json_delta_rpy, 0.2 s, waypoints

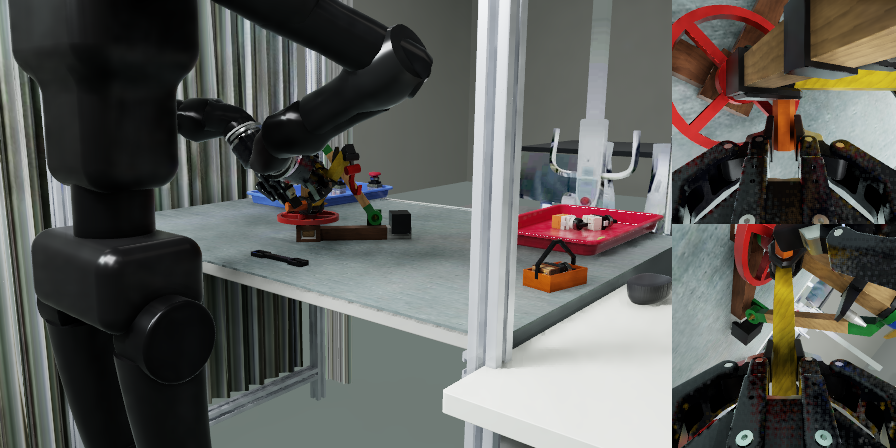R 378 -85 141, 92 23 -33, 14 59 80, 21. L 371 7 83, 25 -57 -78, -28 -81 51, 19. Camera -503 -952 289, 71 68 -19, 69 -72 -1

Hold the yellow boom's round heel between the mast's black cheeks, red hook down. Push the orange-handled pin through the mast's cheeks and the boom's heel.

{"right": {"position": {"x": -0.6, "y": 1.3, "z": 0.4}, "rotation": {"roll": 0.1, "pitch": 0.0, "yaw": 0.1}, "grip": 0.12}, "left": {"position": {"x": 2.7, "y": 1.4, "z": 1.0}, "rotation": {"roll": 0.0, "pitch": -0.8, "yaw": 0.5}, "grip": 0.06}}
